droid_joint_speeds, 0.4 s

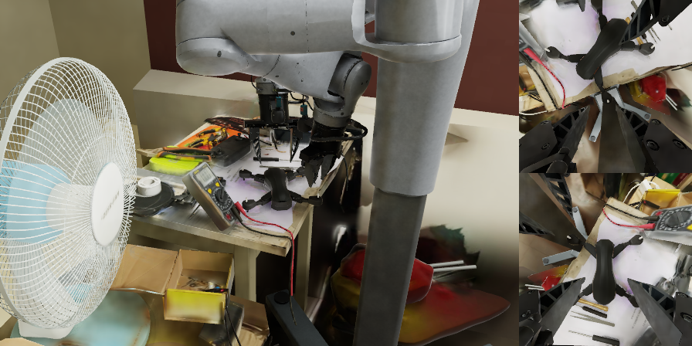R joints -25 -44 -1 -112 4 35 64, 281 -55 92, -11 23 -97, 89 45 0, 68. L joints 6 -75 32 -131 -148 -14 71, 163 -7 83, 14 -5 -99, -37 -93 -1, 42. Camera -40 890 603, 31 -82 -48, -93 -36 0

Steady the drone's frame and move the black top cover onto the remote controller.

[-0.04, -0.02, -0.03, 0.03, -0.02, -0.01, -0.06, 0.20, 0.04, -0.04, 0.04, 0.06, 0.04, -0.01, -0.03, 0.49]
